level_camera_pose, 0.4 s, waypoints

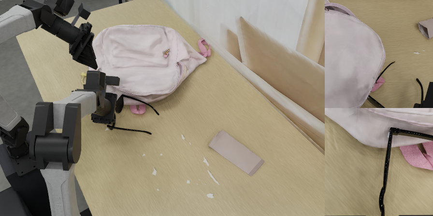R -187 897 777, 16 81 57, 98 -6 -20, 2. L -234 719 891, 78 63 0, 24 -29 -93, 74. Camera 940, -1 73 69, 100 1 0
R453724444516581557598494480002 L441680473578563500524471407074

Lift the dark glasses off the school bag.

R458716436514580558598496481000 L446682469579561494518467407074
